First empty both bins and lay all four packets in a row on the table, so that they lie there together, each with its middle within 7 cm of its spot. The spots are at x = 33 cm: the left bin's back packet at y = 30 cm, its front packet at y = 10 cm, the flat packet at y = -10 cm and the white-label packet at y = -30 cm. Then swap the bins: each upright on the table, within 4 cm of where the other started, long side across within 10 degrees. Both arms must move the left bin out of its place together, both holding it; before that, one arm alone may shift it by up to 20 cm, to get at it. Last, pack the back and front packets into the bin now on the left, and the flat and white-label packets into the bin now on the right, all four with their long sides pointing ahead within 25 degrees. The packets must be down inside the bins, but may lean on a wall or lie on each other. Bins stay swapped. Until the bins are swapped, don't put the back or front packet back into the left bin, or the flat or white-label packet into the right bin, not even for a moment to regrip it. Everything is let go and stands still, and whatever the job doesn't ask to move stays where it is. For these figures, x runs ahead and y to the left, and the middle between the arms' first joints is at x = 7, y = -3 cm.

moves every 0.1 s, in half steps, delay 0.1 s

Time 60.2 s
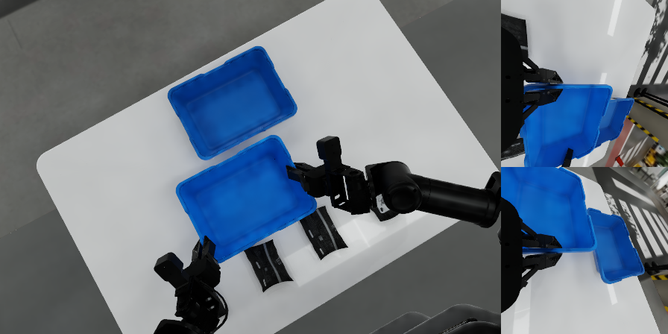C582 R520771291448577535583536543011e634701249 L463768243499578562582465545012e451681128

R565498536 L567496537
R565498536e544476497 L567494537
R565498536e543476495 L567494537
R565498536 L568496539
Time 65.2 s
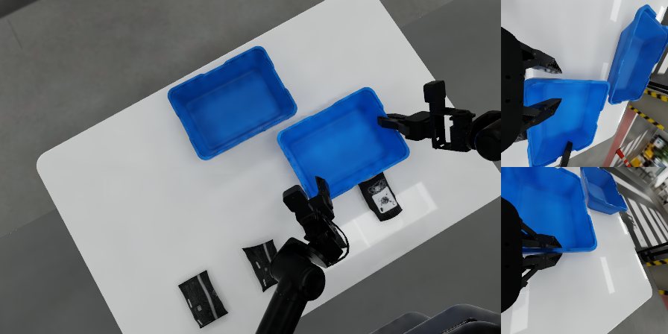C582 R588783328447577536582536543011e660679251 L532775281501576565582463543059e493717164

L461410512509498501500
L443440524507498501500
L429482527
L418500527
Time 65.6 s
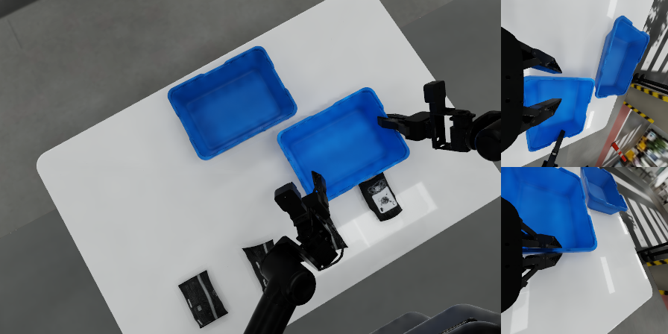C582 R588783328447577536582536543011e660679251 L526762284502573568582460541059e486715164

L442502517
L444506517
L437510520496500502500
L414508527
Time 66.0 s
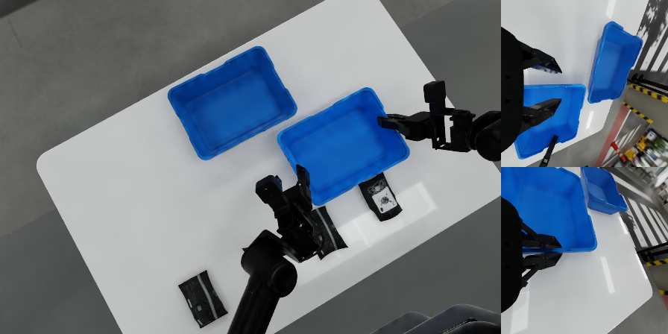C582 R588783328447577536582536543011e660679251 L516762288502573568582460540059e481712166

L440504518
L441508515
L435510520
L414506527497496503500
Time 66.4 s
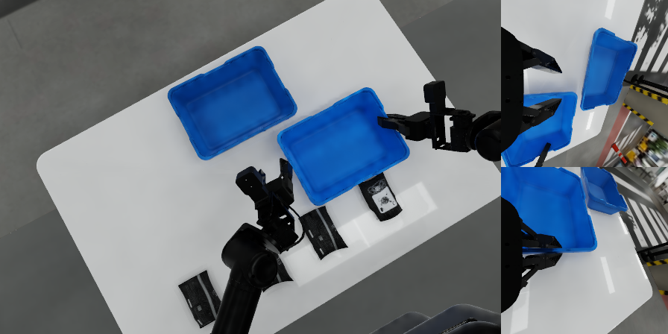C582 R588783328447577536582536543011e660679251 L505762292502574568582460540059e476710169

L441506515
L441504515
L432510519496500502500
L413506525
